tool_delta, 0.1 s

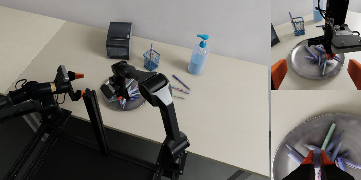R -87 958 672, -10 99 0, -58 -6 81, 10. L -239 826 654, 86 31 41, 42 3 -91, 98. Camera 1019, 0 80 60, 100 0 0

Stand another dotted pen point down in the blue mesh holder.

R502500484499501500490 L500500500500500500501
